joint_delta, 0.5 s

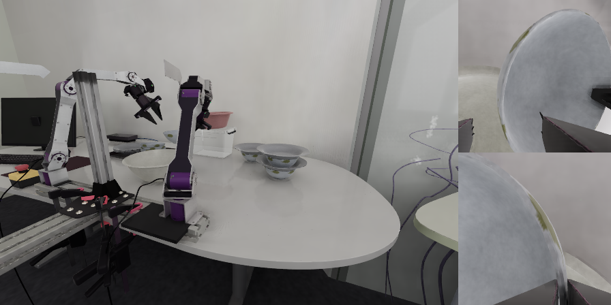R joints 19 125 124 -78 -27 23, 405 -69 194, -1 47 -88, -1 -88 -47, 5. L joints -14 108 108 -71 30 -35, 383 106 254, 17 -55 -82, 24 -78 58, 35. Camera -372 -583 348, 90 36 -27, 37 -93 0

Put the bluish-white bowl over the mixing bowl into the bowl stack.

R500500500500499500495 L485519530479497508501
